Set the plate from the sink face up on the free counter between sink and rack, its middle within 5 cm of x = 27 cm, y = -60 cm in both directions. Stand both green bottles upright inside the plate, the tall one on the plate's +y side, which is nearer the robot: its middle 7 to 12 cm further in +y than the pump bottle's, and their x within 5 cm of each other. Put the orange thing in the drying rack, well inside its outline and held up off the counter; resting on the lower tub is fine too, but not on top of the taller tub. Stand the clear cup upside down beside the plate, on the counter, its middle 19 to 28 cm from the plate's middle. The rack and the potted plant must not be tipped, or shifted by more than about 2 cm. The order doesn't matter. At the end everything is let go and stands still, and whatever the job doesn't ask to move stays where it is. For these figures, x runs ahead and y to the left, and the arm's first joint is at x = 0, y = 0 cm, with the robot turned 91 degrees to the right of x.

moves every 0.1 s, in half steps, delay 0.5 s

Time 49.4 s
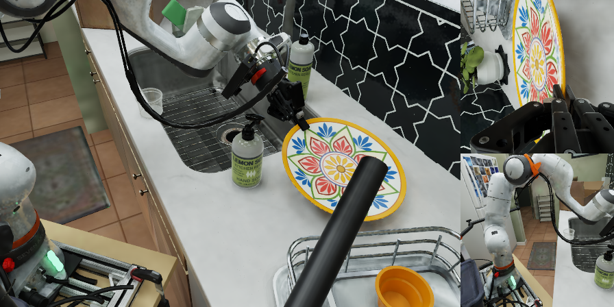C542 R543635417553551432467586539006e415550405

R489560501520508509494
R487558501516506508493
R485558500515506508493
R483556502513504507493
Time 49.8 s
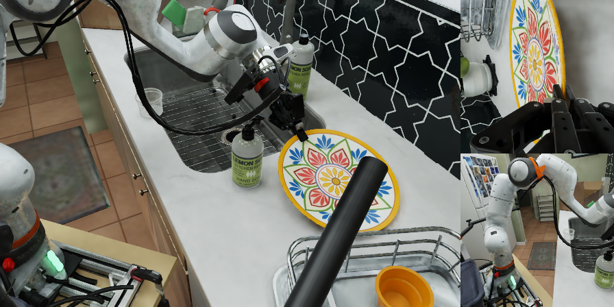C542 R543642416547555431467583544006e418553408

R483556504513506507493
R481556501511506507493
R483554502511506505493
R483554502511506505492
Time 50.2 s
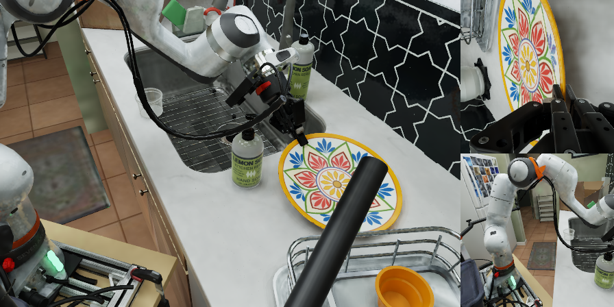C542 R543644415545559433467581549007e419553407

R483552502511506505492
R485550500511508505492
R485546500511508505516
R487544503512508503516
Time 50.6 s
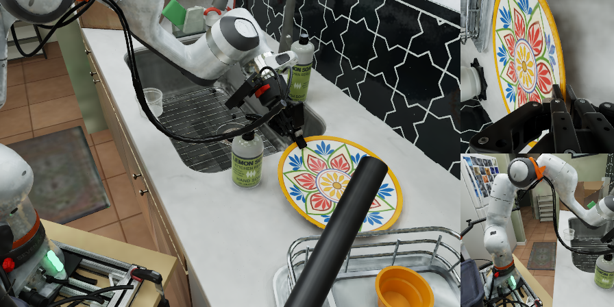C542 R543646415545560433466580549008e419553407

R487544503510508502516
R491536504508508502507
R497524503506506500500
R501510504
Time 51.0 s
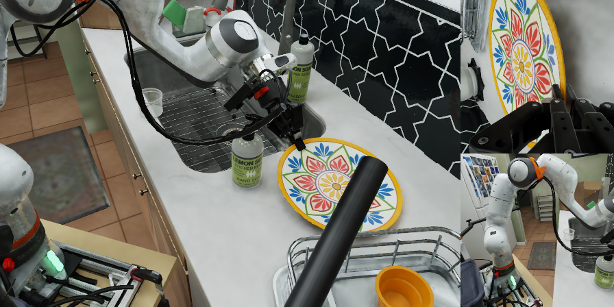C542 R542648415544560434465580549008e419553407

R503502505
R503498505
R503498505
R503496503
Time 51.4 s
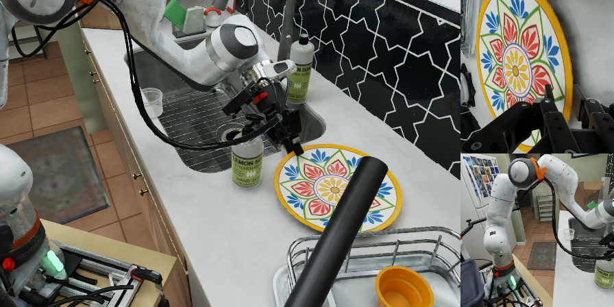C542 R540653414542563435464577552024e420553407

R504496501
hold
hold
hold
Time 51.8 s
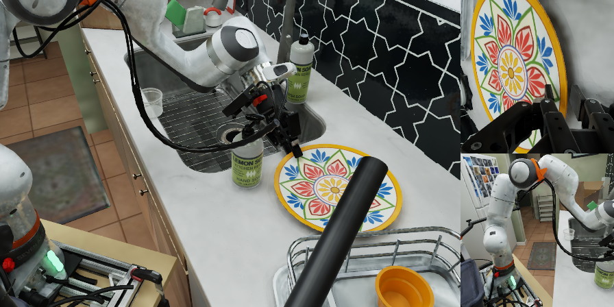C542 R540654415541564435465577554024e420554407

hold
R486480521
R473458543
R452436552503508495540
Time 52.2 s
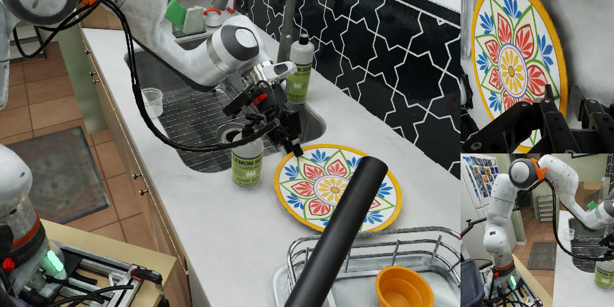C542 R541653415542564436466577554024e420554407

R433420551509514488540
R422416540516524477540
R417418526521528472540
R412424515524532471540
R409430508526532470532
R406434503526532470522
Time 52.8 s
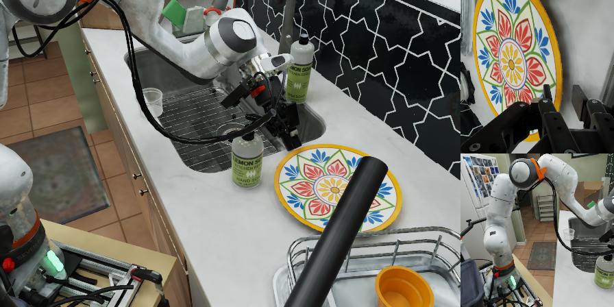C542 R540651419542564436467577555028e419553408

R406436503526532470513
R407440499524532469500
R413446494525532467500
R418458483523530467500
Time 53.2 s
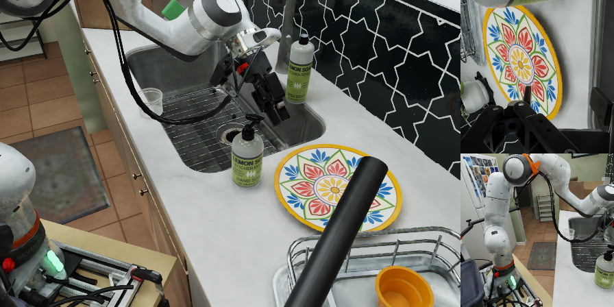C542 R532639427543564437484574565066e413549405

R424468473523530467500
R432480460523530465500
R436488453523530465500
R437496447521530464500
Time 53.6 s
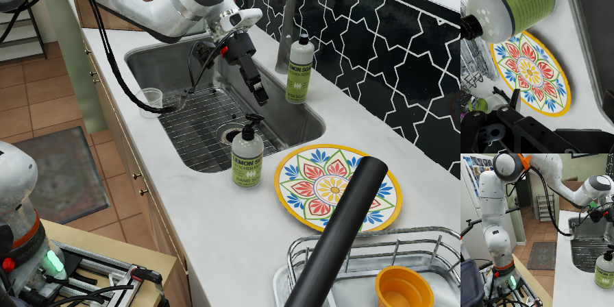C542 R521628431543566439511563577088e406543398

R437498447521528464500
R437500447521528464500
R439500447521528464500
R451498459515518475500
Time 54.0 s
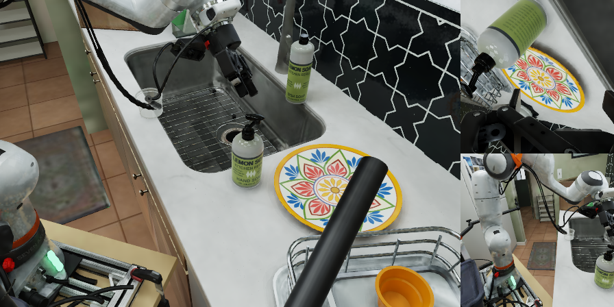C542 R513624431544567440531551580088e402540392

R455498460514516477500
R456498462514516477500
R458498463512516476500
R465498468508510484500
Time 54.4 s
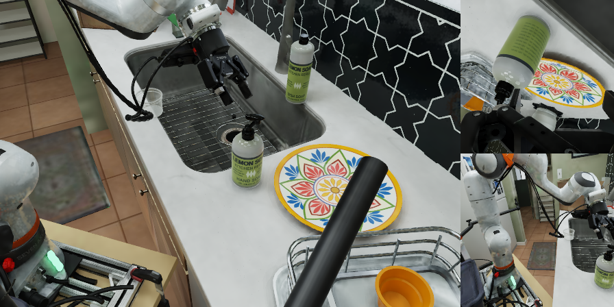C542 R507625426546566441554531578088e398538383

R468496471506508485500
R472496472505508487500
R472496470506508485500
R470496470506510485500
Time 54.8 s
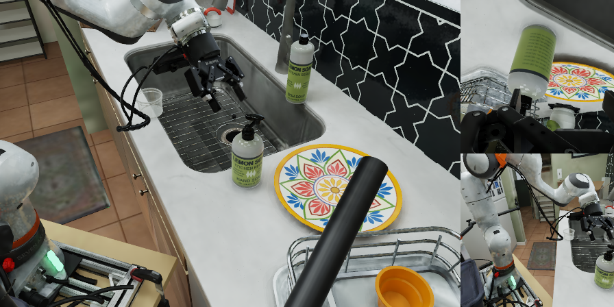C542 R502625422547566442566517574088e396536377

R470498470506510485500
R474496473503506486500
R479496476501502490500
R485496478500500494500
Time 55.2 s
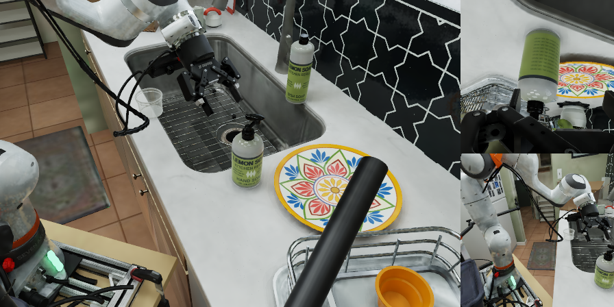C542 R499625420548566443571509570088e394536374

R486496480
R488496481
R489496485
R492498490
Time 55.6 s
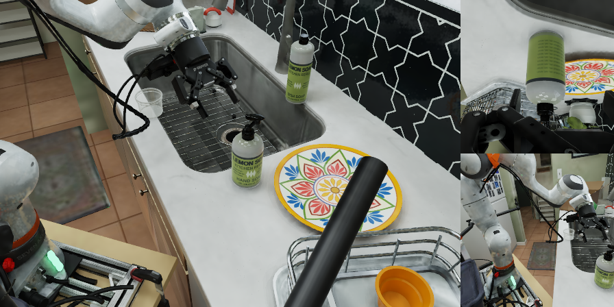C542 R497625418549566443575502566088e393536371

R495498495
hold
hold
hold
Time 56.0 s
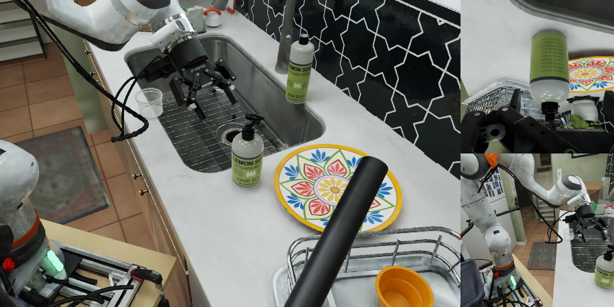C542 R496625417550565443575500566088e392536369

hold
hold
hold
hold
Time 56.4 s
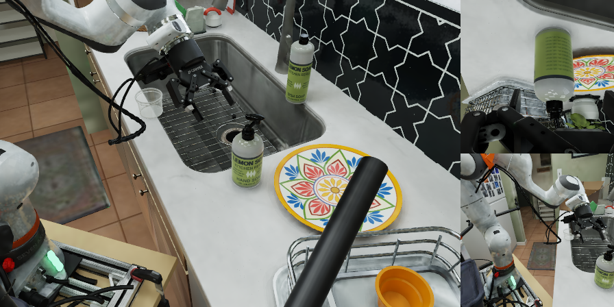C542 R495625415551565443575500566088e391536367

hold
hold
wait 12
R517514482
R536528462
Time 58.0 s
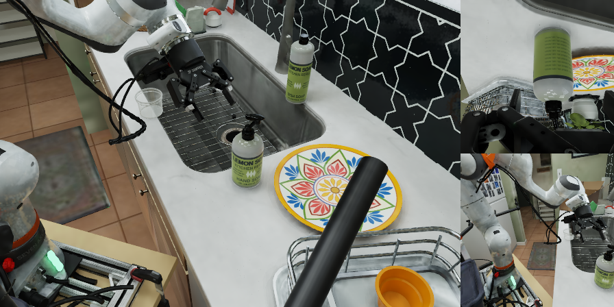C542 R495625416551564443575500566088e392536368

R543532459
R553544452
R556550448
R544546457
R545550452501494502500
R546552450501494502500
R537544460503494503500
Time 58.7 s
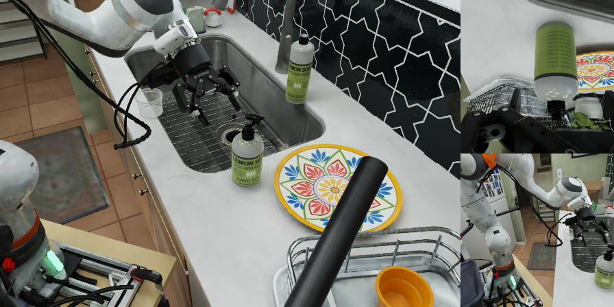C542 R499626412550564441576501565088e393536369

R529538468503494503500
R520532478504494501500
R514526487504492501500
R509524488504494501500
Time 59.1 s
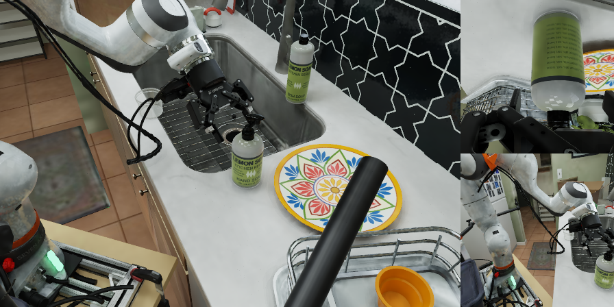C542 R507632404550563440577501564088e395536371

R506522491506494501500
R503520495506494501500
R501518496506494501500
R501516496506494501500
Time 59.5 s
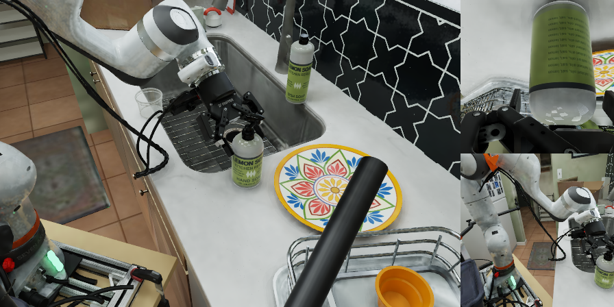C542 R511635399549563440577501564088e397536373

R499516498506494501500
R499516498506494501500
R497512495503496503460
R497506497504498501460
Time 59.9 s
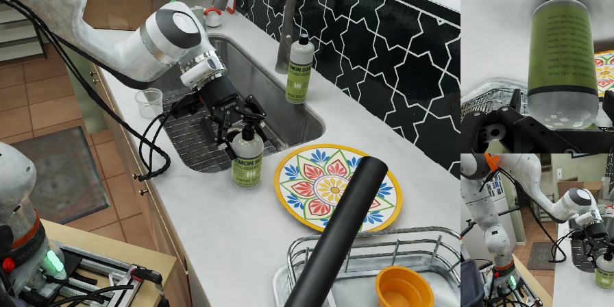C542 R513637398550562440576501564088e397536373

R496500499502498500460
R498496501502498500460
R498496501500500500460
R498496501500500500460
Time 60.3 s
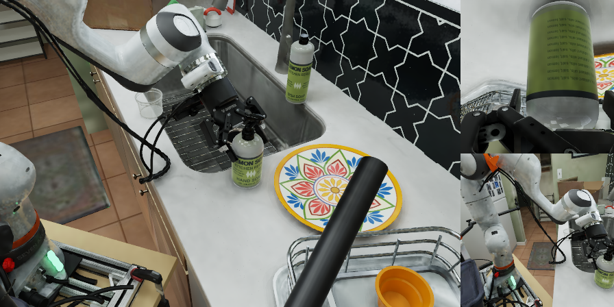C542 R513638398550563441576501565088e397536373

R498496501500500500460
R498496501
hold
hold
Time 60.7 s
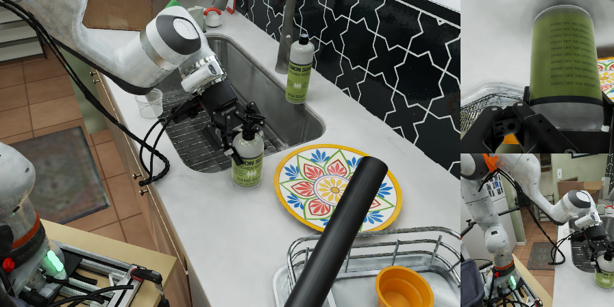C542 R513639397551564442575501566068e397536373

hold
R501448502
R501400502
R500404498
R499426496
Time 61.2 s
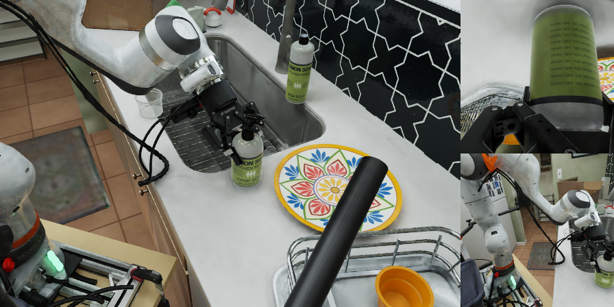C542 R513639397551564442575500566067e397536372

R497462495
R497486495497504503490
R497496497497504505490
R500496500497504503490
R504496501
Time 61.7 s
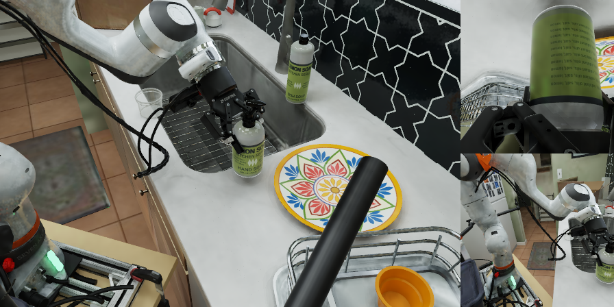C542 R513630398553564444574499567067e394536368

R508494502
R508498502
R506500501
hold
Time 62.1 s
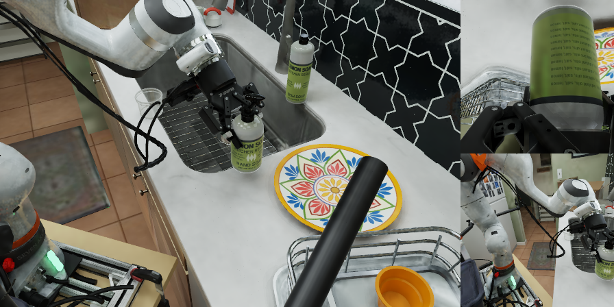C542 R512627397551565444574499567067e393536365

hold
hold
hold
hold
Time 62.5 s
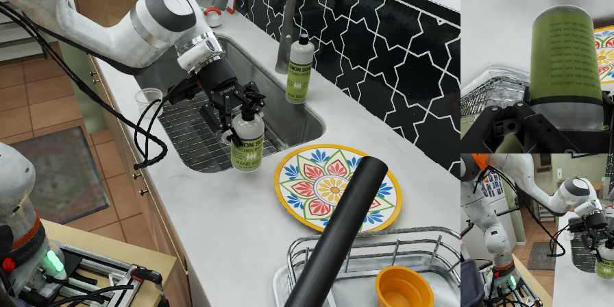C542 R513626397551565443575500566067e393536366

hold
R529496493500494500490
R557492488500490500490
R579490483500486500490
